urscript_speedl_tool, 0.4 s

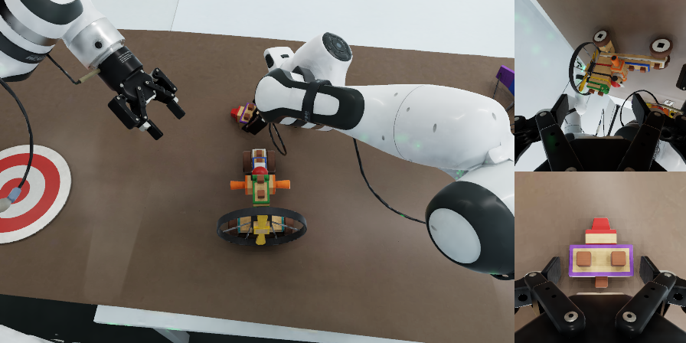R -23 840 638, -50 85 16, 31 1 95, 86. L -170 639 463, 63 58 -51, 37 36 86, 80. Camera 859, -1 87 49, 100 1 0

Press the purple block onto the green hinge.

speedl(in_tool([-0.001, 0.000, -0.002, 0.00, 0.00, 0.00]), a=5) # right
rq_move(3) # right
speedl(in_tool([0.000, 0.000, 0.000, 0.00, 0.00, 0.00]), a=5) # left
rq_move(22) # left
